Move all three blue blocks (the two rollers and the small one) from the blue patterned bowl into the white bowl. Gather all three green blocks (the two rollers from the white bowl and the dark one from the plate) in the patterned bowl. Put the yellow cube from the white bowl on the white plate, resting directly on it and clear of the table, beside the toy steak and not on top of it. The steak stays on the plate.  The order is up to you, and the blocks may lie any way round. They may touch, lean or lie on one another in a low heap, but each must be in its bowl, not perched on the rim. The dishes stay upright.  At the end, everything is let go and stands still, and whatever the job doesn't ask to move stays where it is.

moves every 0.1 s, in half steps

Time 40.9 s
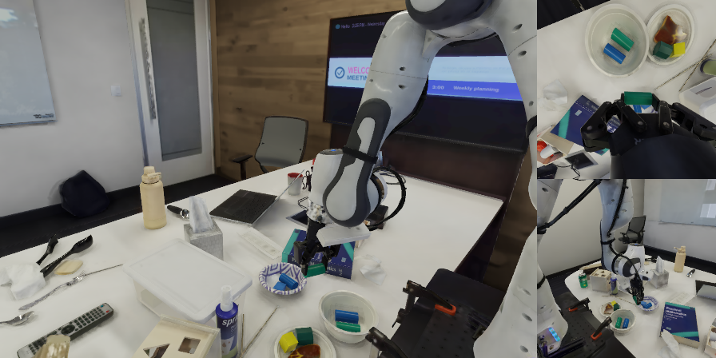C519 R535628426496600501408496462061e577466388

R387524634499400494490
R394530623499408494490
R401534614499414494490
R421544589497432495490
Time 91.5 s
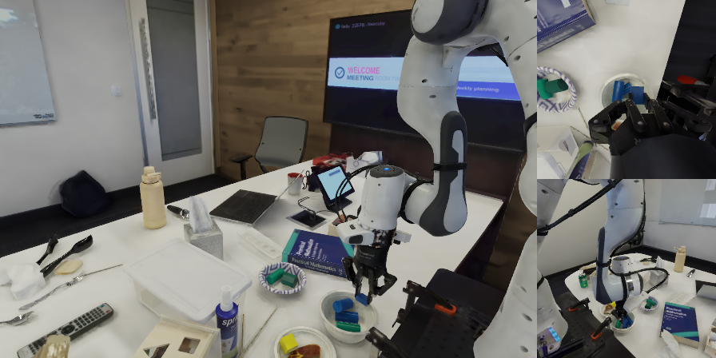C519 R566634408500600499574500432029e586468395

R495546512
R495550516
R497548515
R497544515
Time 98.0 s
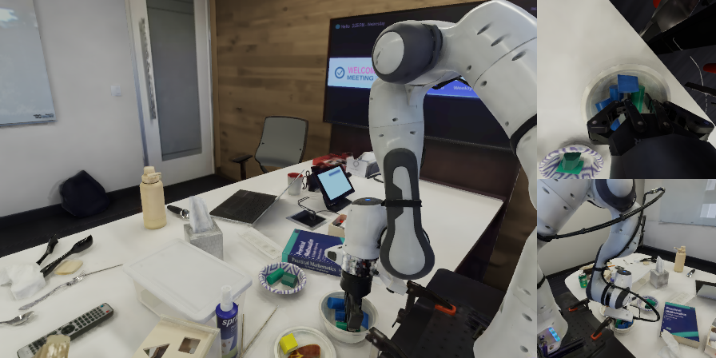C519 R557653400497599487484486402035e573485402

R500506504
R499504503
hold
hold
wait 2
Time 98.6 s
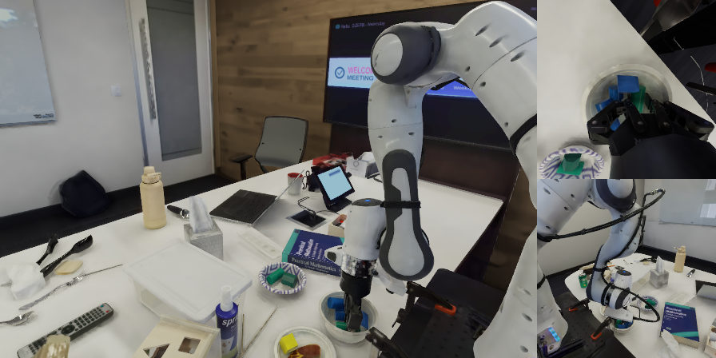C519 R557653400497599487484487402035e572486402

hold
hold
R501500502500500500465
R501500502500498500465
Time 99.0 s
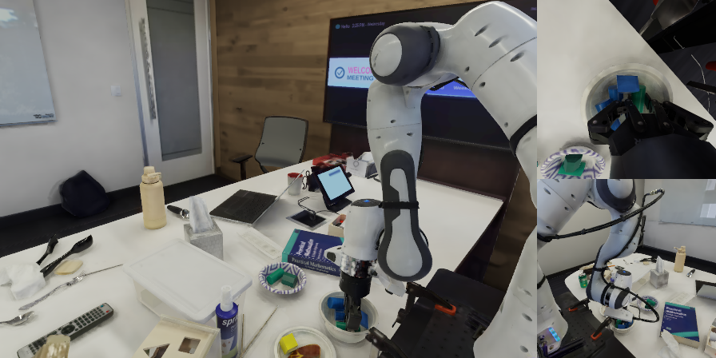C519 R556653400498599487482487402033e571486402

R501498502500498500467
R500498500498498501471
R500492496497498499471
R500486491497498499471
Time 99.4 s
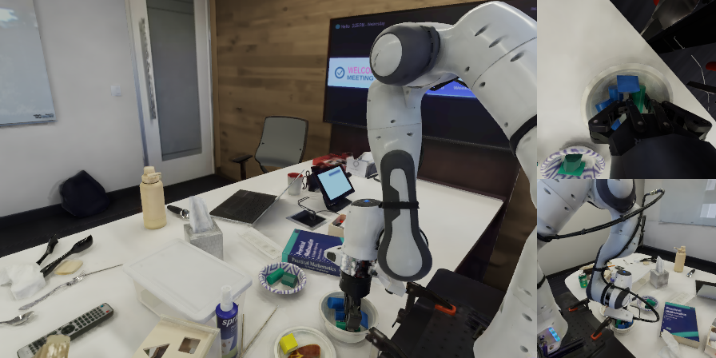C519 R556653400497599487483487402029e571486402

R497482490
R493476488
R493470488496500497490
R496466489
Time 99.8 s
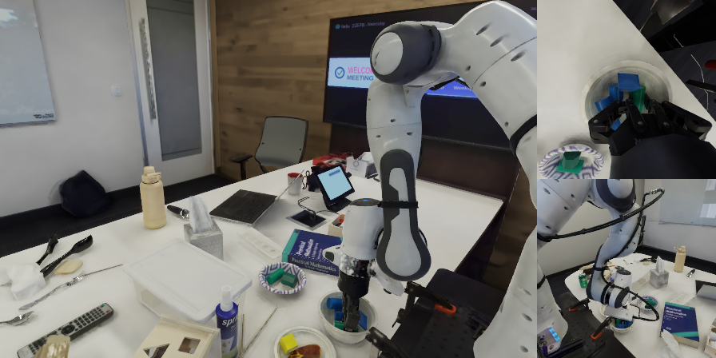C519 R555653400497599487483487402029e572485402

R501450490
R507438492
R510412494
R514392497
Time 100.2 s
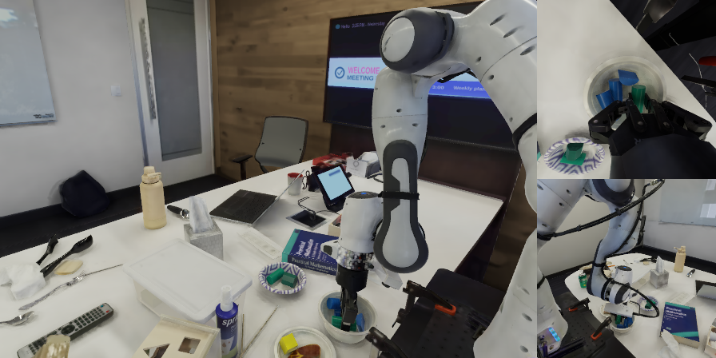C519 R553649400496599486482486403029e575481401

R500382512
R489380529502498495490
R460404559506498494490
R436432579510500492490
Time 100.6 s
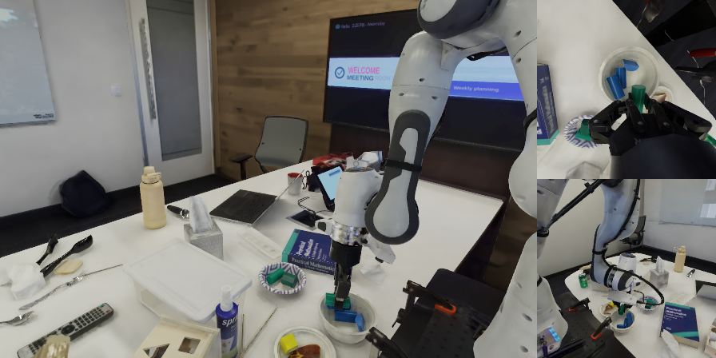C519 R547634406496599488481487403029e588469396

R409460596510500492490
R389482609510502492490
R378494618510502492490
R373504621510504492490e441548521
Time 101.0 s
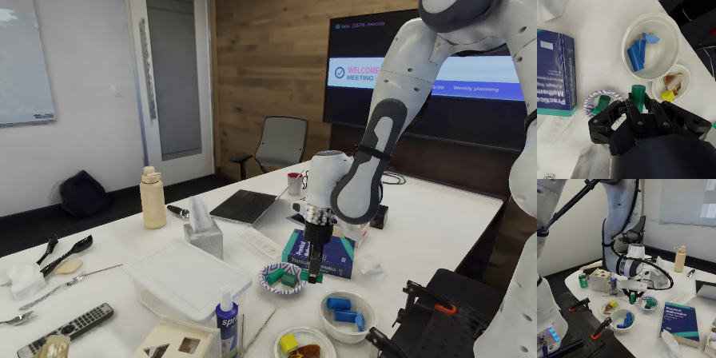C519 R531629423497600494481494402029e585469395

R378510613508506493490e438556525
R385514607508506493490
R412524590505504493490
R436534574505504493490
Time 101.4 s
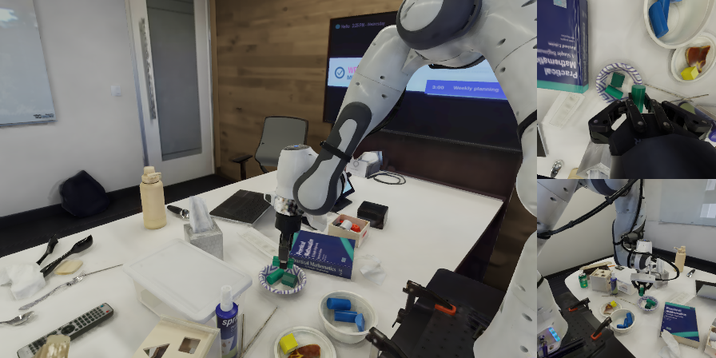C519 R515629436497600498480498402029e578475398

R465546552503504494490
R486554533502504495490
R499552519501504493490
R501546513502504495490
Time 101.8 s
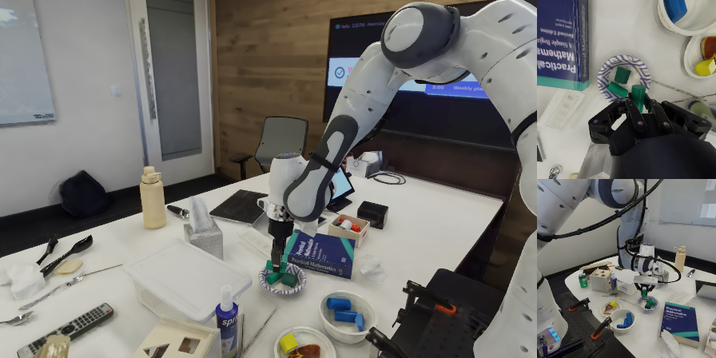C519 R511637440498600498480498402029e574483401

R501532513502504495490
R498520513503504496490
R499510514503504498490
R499502514505504497490
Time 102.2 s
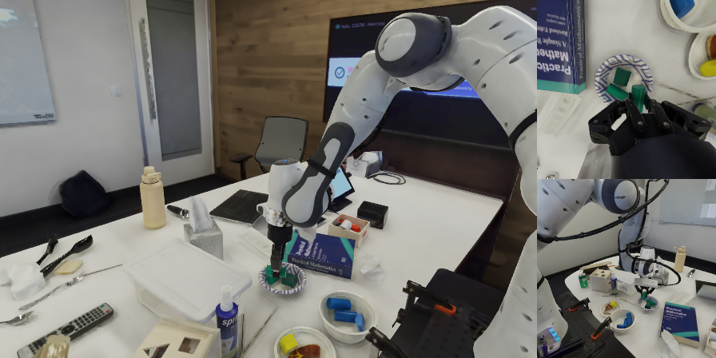C519 R511640441498600498479497402029e572486403

R500498512505502497490
R500498512505502497490
R499498510
R501498511
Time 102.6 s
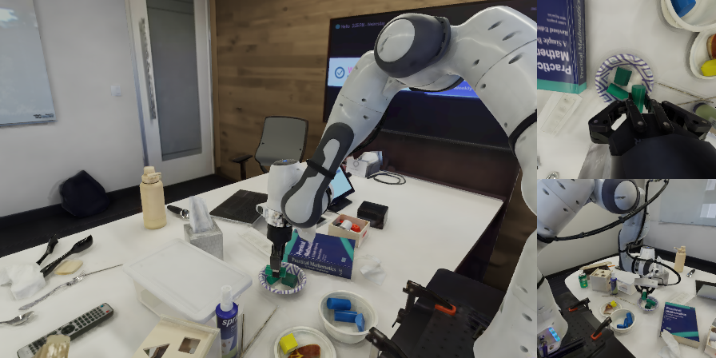C519 R510640441499600498479498402029e572487403

R501498511
R501498506
R502498503
hold
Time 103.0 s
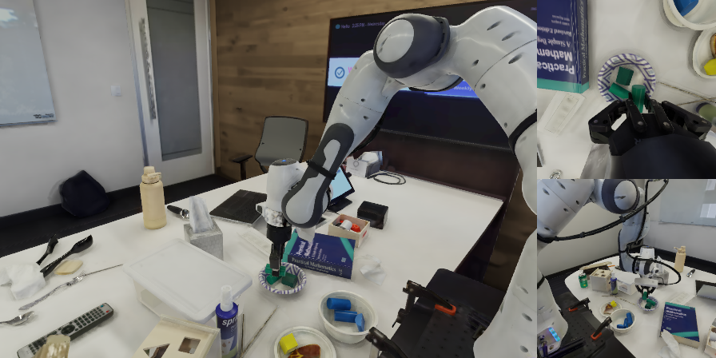C519 R510640442499600500478500402029e571487402

hold
hold
R503506498499496498490
R505512497499490498490
R507524496499486498490
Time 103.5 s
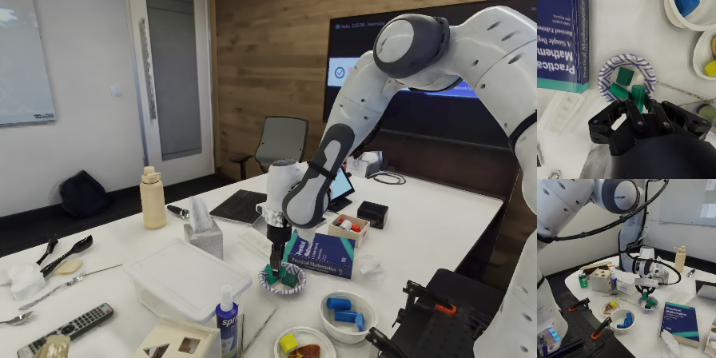C519 R511640442500600500479500402029e571487402

R506534494498484501490
R504540495498486501490
R500542500498490501490
R497536502499492503490
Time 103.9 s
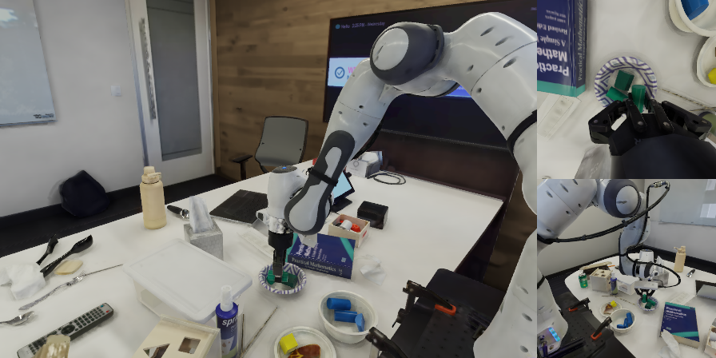C519 R512646441501600500483500401029e571490404

R493528504499494503490
R493518504499494503514
R493510504499494503506
R495506503499494503506
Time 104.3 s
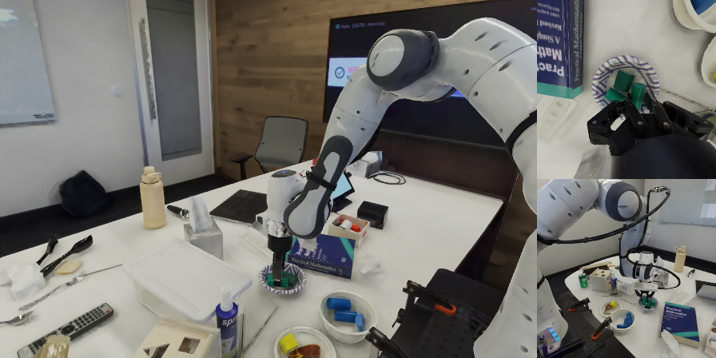C519 R512648441501600499483500401034e570492404

R495504503499494503500
R497504502499494503500
R497504502499494503500
R498504501
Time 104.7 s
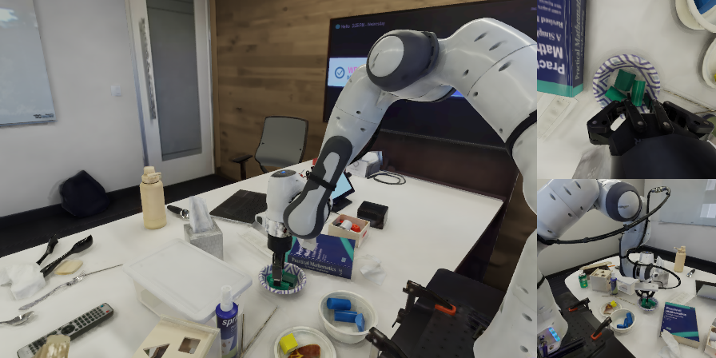C519 R512648441501600500485500401035e570492404

hold
hold
hold
hold
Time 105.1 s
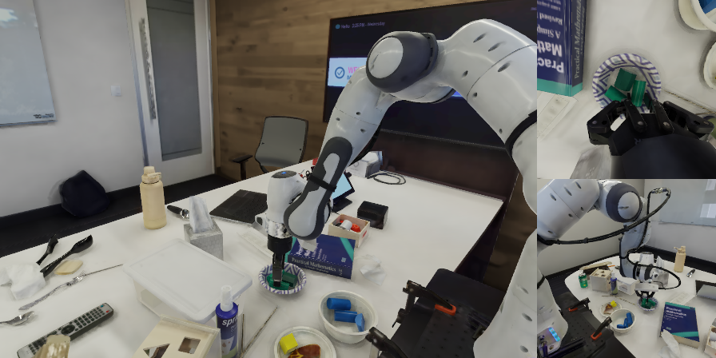C519 R512649442500600500487500401035e570493405

hold
hold
hold
R498498497
R498498497
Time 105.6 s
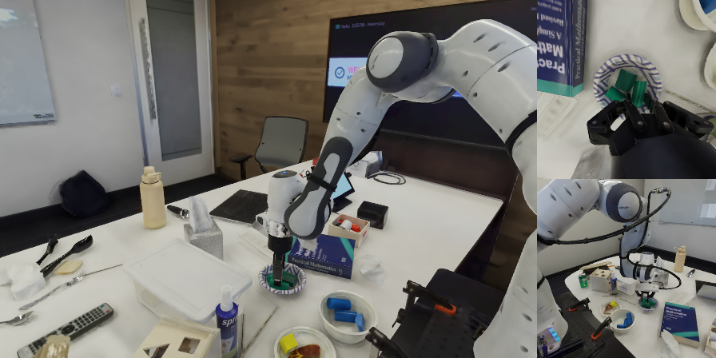C519 R512649442500600500486500401035e570493405

R498498497
R503482489
R511466483496500497500
R511430483
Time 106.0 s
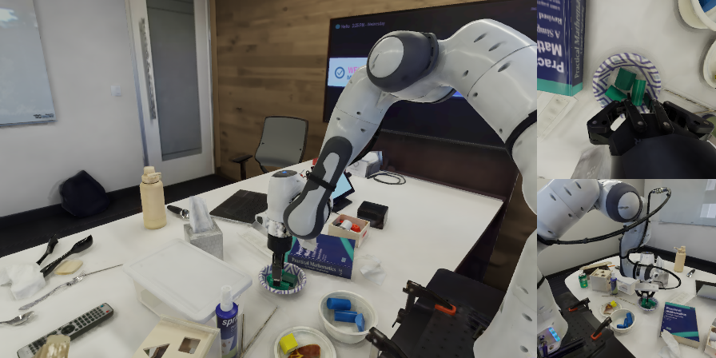C519 R511648442499600499486499401035e571492405

R515398485
R517362490500500496540
R522340490499500494540
R524346486501500493540
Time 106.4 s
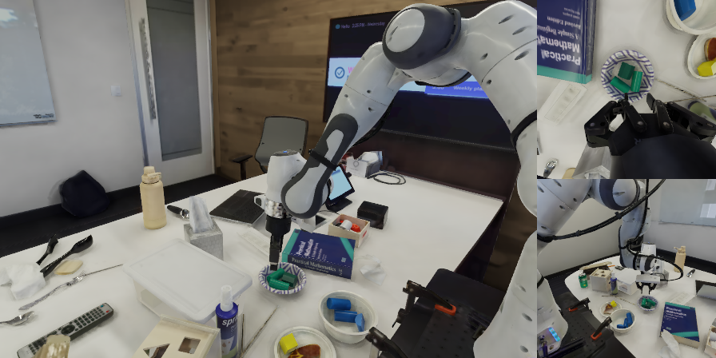C519 R509634443497600499485499401046e575483402

R528360485501498493540
R529386482501498493533
R528404480498500492524
R528428480498500492515
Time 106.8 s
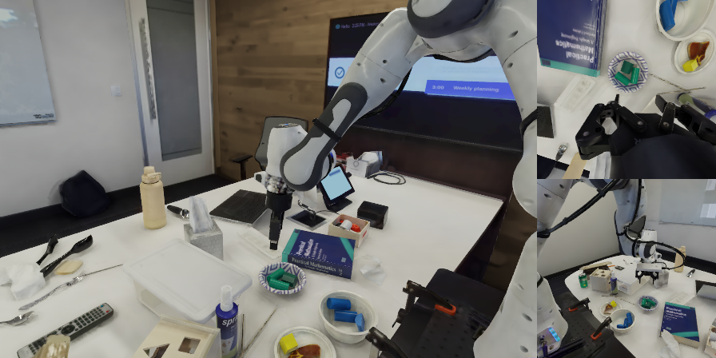C519 R508615444497600500486500401084e581471396

R527446483498500492507
R527466483499500494500
R524480482499500494500
R524488482499500494500
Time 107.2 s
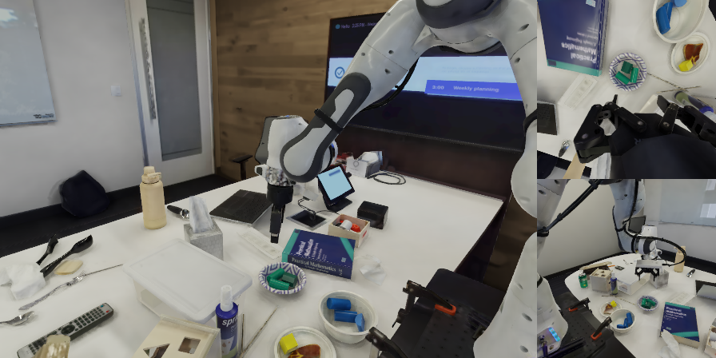C519 R509611443497600500485500401087e582468394

R523490483499500494500
R522488486499500494500
R520488487499500494500
R518488488499500494500
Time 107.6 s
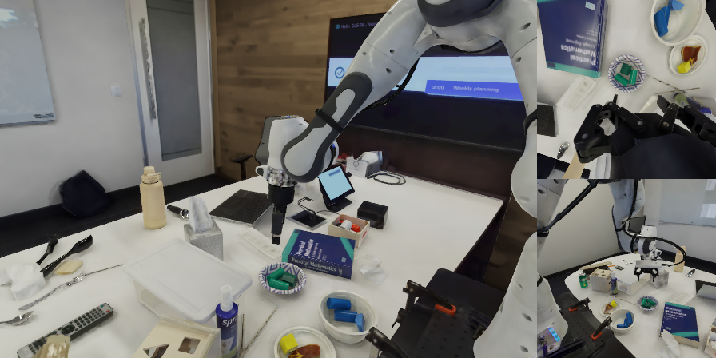C519 R510611443498600500486499401087e582468393

R514488492
R509492495
R503498498
hold
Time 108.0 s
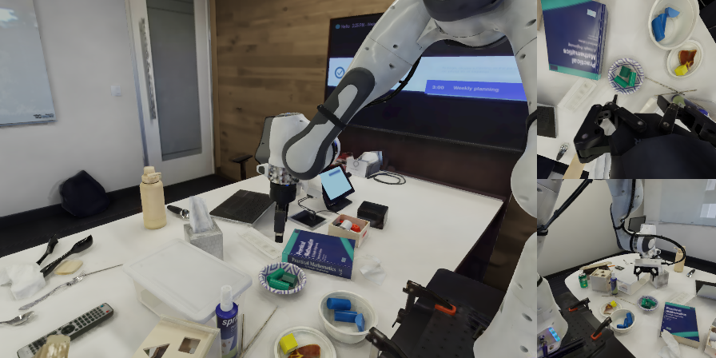C519 R512609441500600500486500401087e583466391

R498504501
R497504502
R497504502
R497504502
R497504502
R497504502
R497504502
R497504502
R497504502
R497502502
R497502502
R495502503
R496500505
R496500505
R497500502
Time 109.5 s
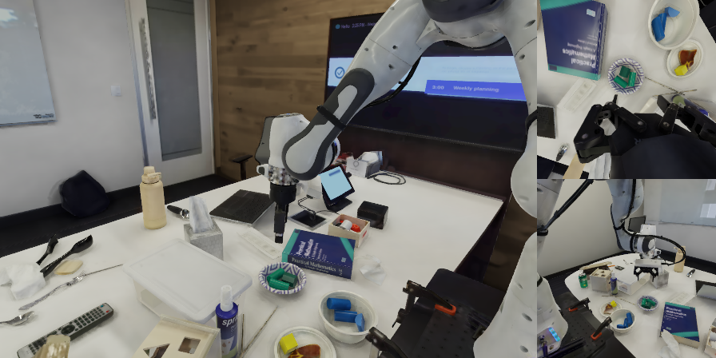C519 R512610441500600499486499401087e583466392

hold
hold
hold
hold
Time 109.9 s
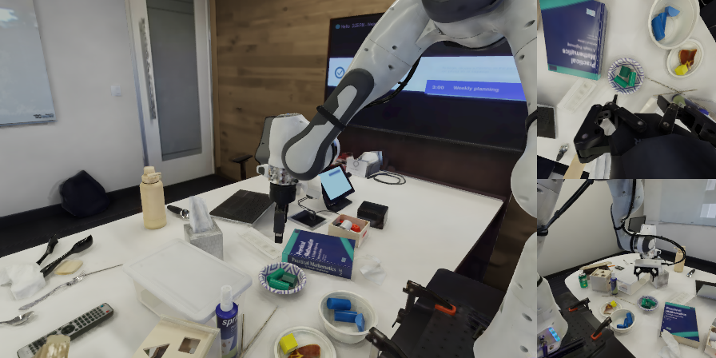C519 R512610442500600499485499401087e583466392

hold
hold
hold
hold
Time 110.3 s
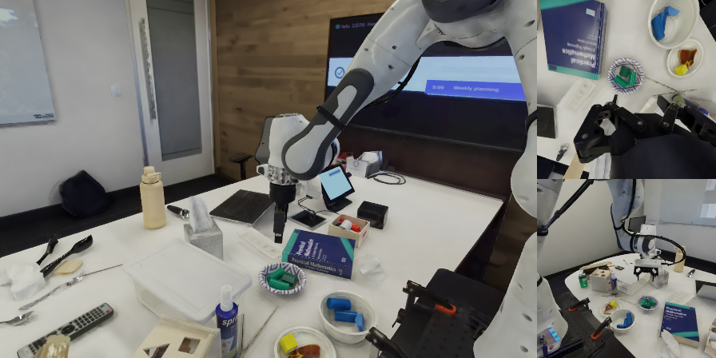C519 R511610441500600499485499401087e583466392

hold
hold
hold
hold
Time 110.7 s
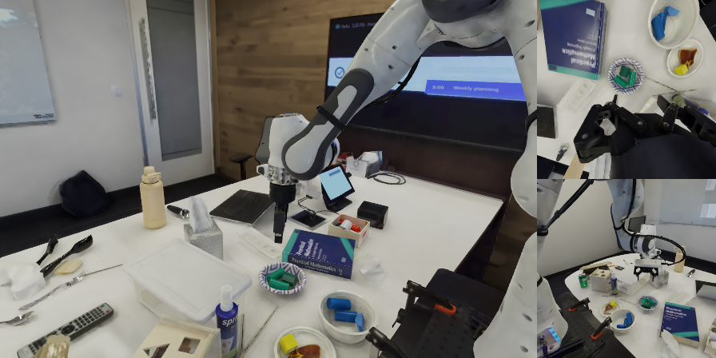C519 R511610441500600499485499401087e583466392

done
